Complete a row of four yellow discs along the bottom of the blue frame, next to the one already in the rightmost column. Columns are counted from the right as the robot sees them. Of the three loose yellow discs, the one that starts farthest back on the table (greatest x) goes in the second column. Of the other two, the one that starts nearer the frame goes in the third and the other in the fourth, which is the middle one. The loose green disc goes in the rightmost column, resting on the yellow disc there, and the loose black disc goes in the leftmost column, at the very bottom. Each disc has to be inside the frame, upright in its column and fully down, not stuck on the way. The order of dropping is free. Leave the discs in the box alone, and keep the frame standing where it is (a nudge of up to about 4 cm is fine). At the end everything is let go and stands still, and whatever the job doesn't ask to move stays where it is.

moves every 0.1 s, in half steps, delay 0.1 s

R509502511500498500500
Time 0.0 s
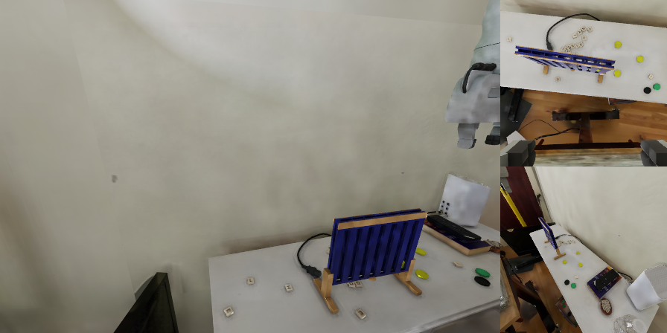C518 R608521347500600499594500535078e650434241

R519504522500496500500
R540514554512494508495
R552522577524492515495
R559540587528520533500
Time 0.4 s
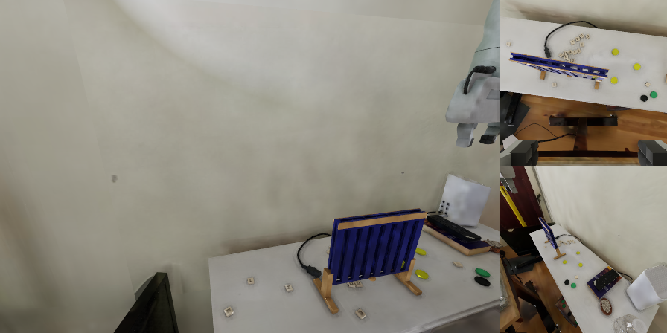C518 R613522355497600505592501538072e650433244

R557550586527546549500
R546558587513550562495
R535562578498544569495
R523560575484542571494
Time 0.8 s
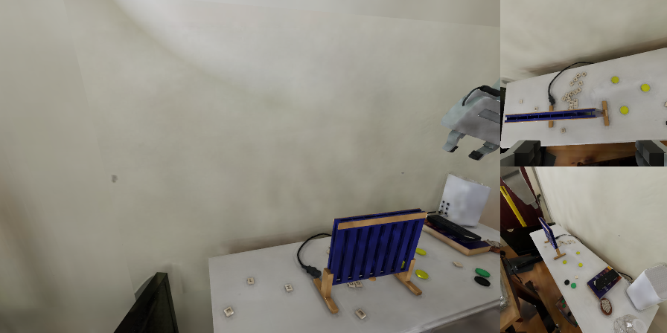C518 R625532371466591524594533510066e653430258

R525558574478544567500
R519560562471548561500
R518558560468554556500
R513560553461554544495
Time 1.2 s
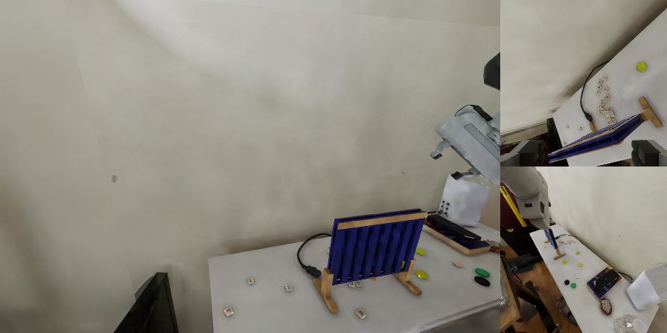C518 R630545385433569528559572463065e646431287

R511562548453552537495
R507564545447552528500
R509566544443554525500
R506568541443552524496
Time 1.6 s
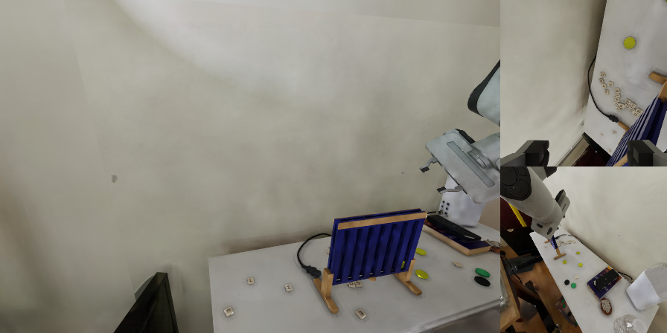C518 R632558392430564530524561425058e627437307

R504568542443552525500
R503572540443552525494
R499574538443552525500
R497594541454542521500
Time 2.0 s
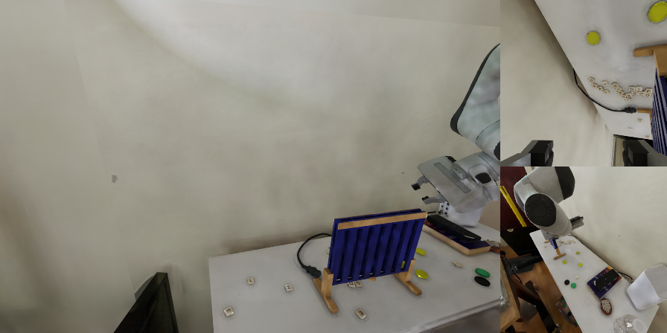C518 R632572400430564530480523405051e619450323

R495612546464532516500
R491628548482516508500
R488628547
R484616538
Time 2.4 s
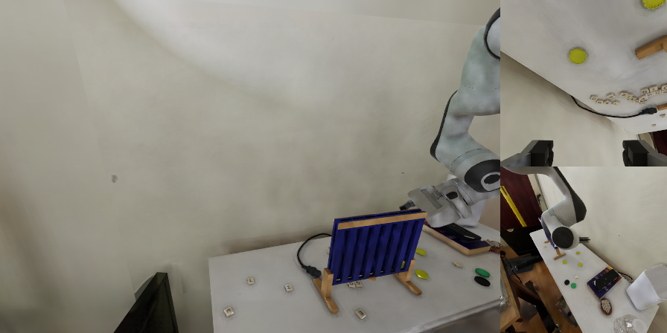C518 R631596408429564530461500408051e617468338

R484610532
R485586524
R487570519
R492542512
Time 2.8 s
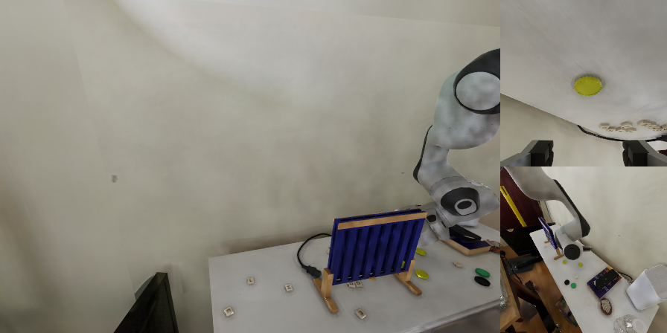C518 R627617413429564530461500408051e617486346

R495528509
R500512504
R501506502
hold
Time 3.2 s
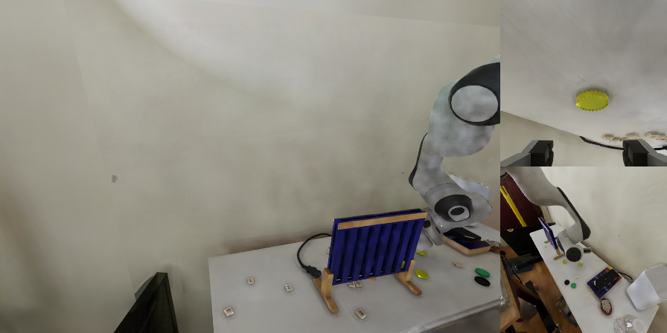C518 R626621414429564530461500408051e618490347

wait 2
R496516500
R492530497
R489538496
R493534499
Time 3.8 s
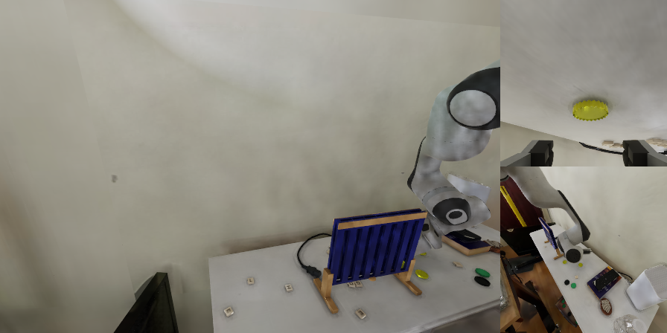C518 R625625414429564530461500408051e618493348

R496524502
R499520503
R501514502500500500495
R501508502500500500495
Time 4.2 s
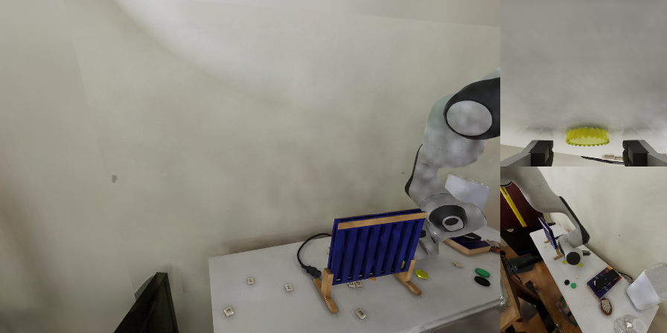C518 R624630413429564530461500408049e618497349

R500504500500500500494
R500502500500500500494
R500502500500500500495
R500500500500500500494
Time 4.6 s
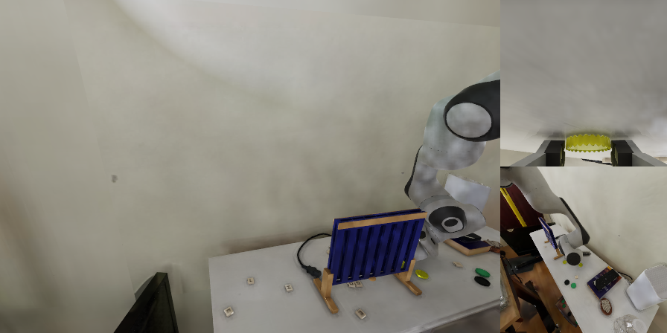C518 R624631414429564530461500408035e619498349

R500500500500500500494
R500500500500500500494
R500500500500500500494
R500500500500500500495
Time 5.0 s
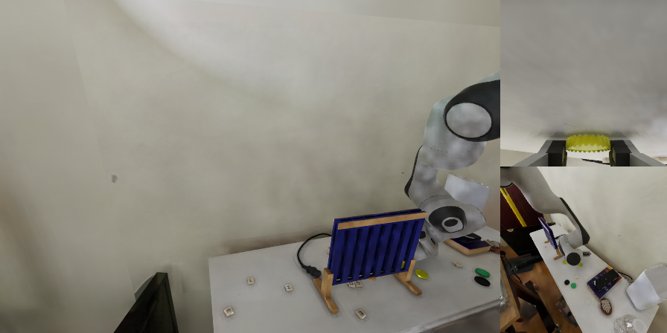C518 R624631414429564530461500408031e619498349

R504488498500500500495
R509474496500500500507
R518436492505494496500
R523408487512488492500
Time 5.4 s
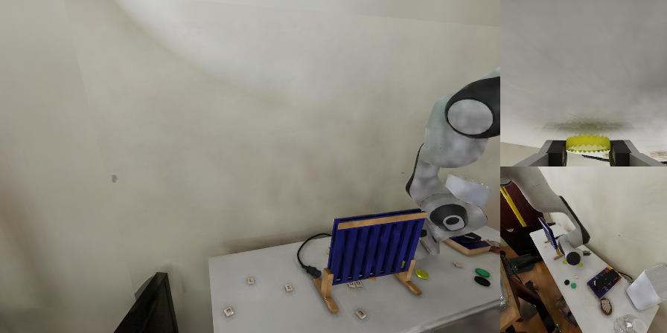C518 R626628414430564530461501408031e619494348

R518392485533478476500
R510394484551470462500
R498400481553470452500
R492398486551470448500
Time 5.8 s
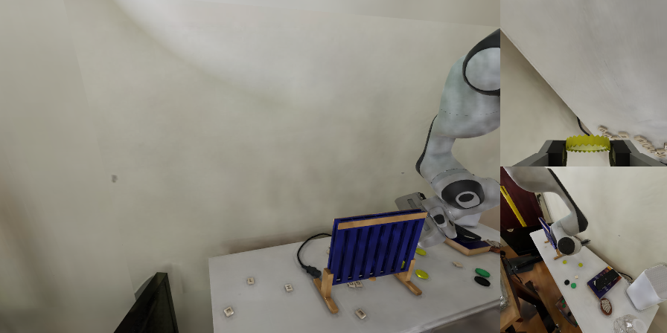C518 R630607412438569537483534408031e616475341

R484402483547470444500
R474404481543468444500
R458410471538466443500
R452412467538464443500
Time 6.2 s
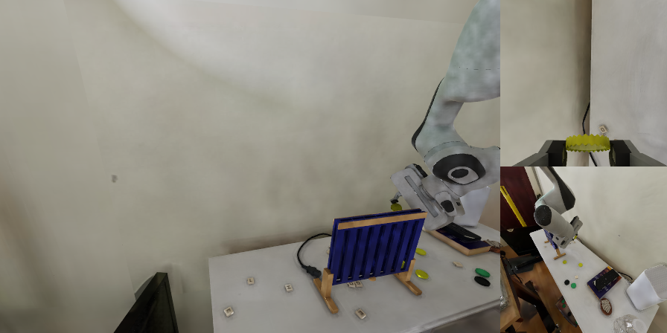C518 R625587410457576549526562426031e607458325

R447422451536462440500
R445428441534462439500
R449438431527462438500
R453442425522462437500
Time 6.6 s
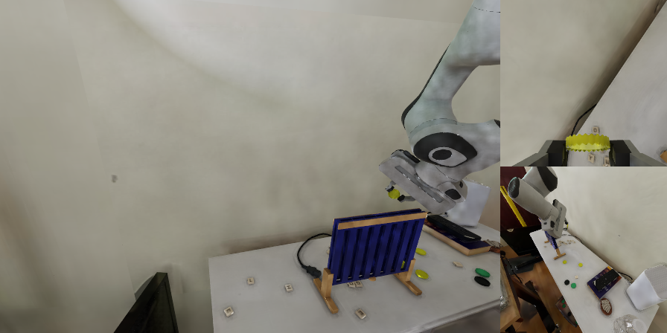C518 R614571400477578559572554457031e601446306

R462454425519454441500
R466462425516448447500
R478474427511448456500
R482480427510450458500
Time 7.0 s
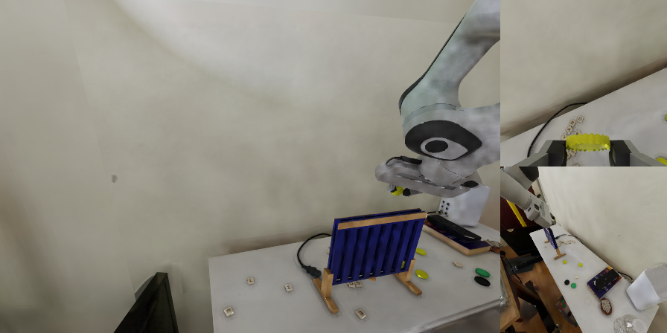C518 R605562385488577562598520495031e595443287

R486498434507464473500e459518409
R491512441506480484500e451532417
R495522465503490492500
R500520485
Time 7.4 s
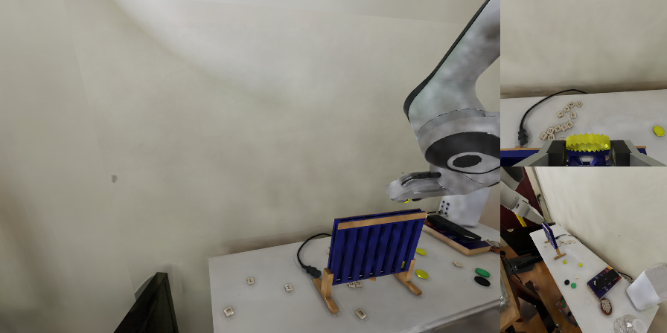C518 R602562372488577563598500519031e588445271

R502510504
R504504505e491508500
Re492506493
hold
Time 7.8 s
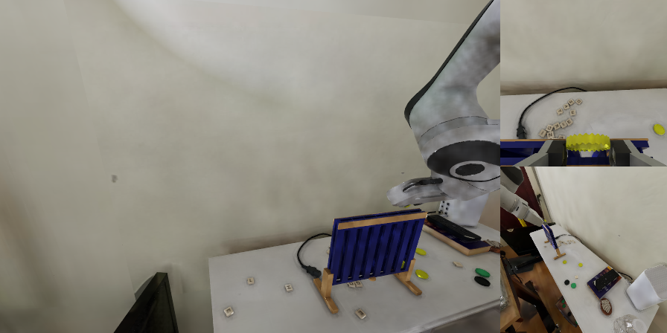C518 R603564372488577563598499519031e585447270

hold
hold
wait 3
R501506497
R501512497
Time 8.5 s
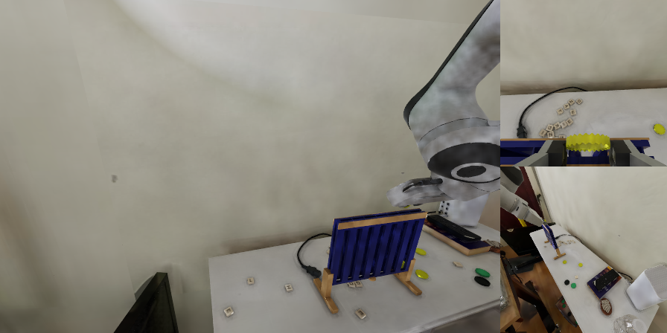C518 R602564372488577563598500519031e584448269

R503516497
R502510499
R500510500e476524487
R498510501e473528484
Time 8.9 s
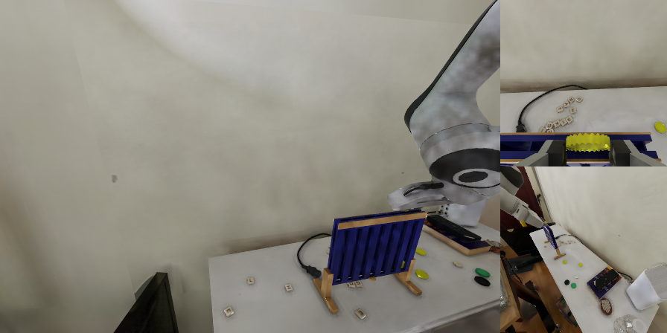C518 R603566371488577563598500519031e582450268

R500514500
R499514498
R501510502
R502512504
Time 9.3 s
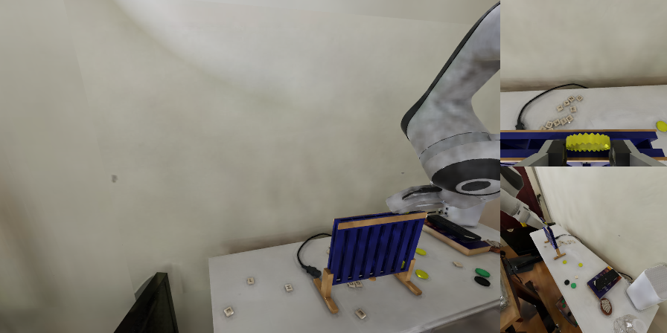C518 R603568371488577563598500519031e579454266

R501510502e481522491
R499506503e484520490
hold
hold
